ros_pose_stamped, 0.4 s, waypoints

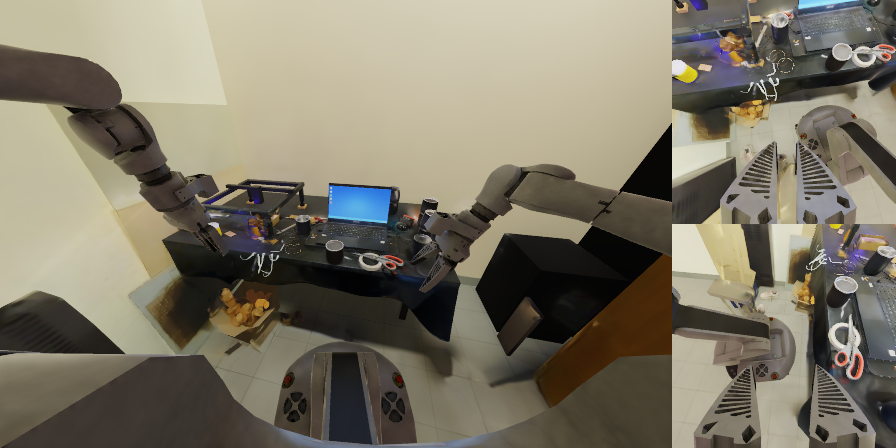R 213 -233 162, 4 44 -90, 100 -9 0, 104. L 218 376 261, 24 -9 -97, -38 -93 0, 33. Base. Camera -236 26 613, 86 0 -51, 0 -100 -1
right_pose: {position: {x: 0.2126, y: -0.2334, z: 0.1619}, orientation: {x: -0.719, y: -0.657, z: -0.165, w: 0.153}}
right_gripper: {position: 0.1038}
left_pose: {position: {x: 0.2180, y: 0.3762, z: 0.2615}, orientation: {x: 0.973, y: -0.190, z: 0.126, w: 0.024}}
left_gripper: {position: 0.0327}
base: {forward: 0.0000, left: 0.0000, turn_left: 0.000}

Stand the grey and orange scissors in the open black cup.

right_pose: {position: {x: 0.2129, y: -0.2337, z: 0.1619}, orientation: {x: -0.719, y: -0.657, z: -0.165, w: 0.152}}
left_pose: {position: {x: 0.2179, y: 0.3763, z: 0.2615}, orientation: {x: 0.973, y: -0.190, z: 0.126, w: 0.024}}
left_gripper: {position: 0.0334}
base: {forward: 0.0196, left: 0.0044, turn_left: -0.016}
